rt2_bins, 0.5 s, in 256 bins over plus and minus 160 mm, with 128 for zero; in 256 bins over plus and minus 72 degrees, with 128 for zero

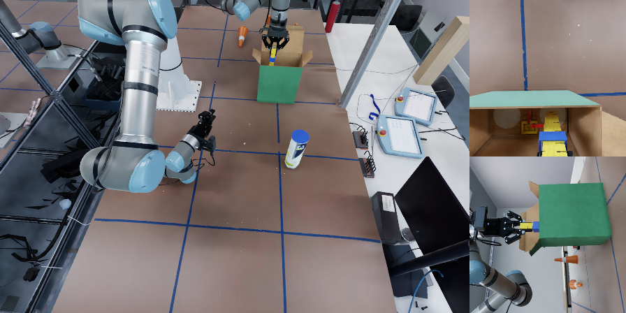R 265 -352 208, 39 92 0, 0 0 -100, 35. L 539 22 293, -1 1 -100, -100 5 1, 23. Camera 421 -1128 995, -4 57 -82, 100 7 0

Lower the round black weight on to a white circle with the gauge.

0 128 128 128 128 128 128 154 125 131 213 128 128 129 254
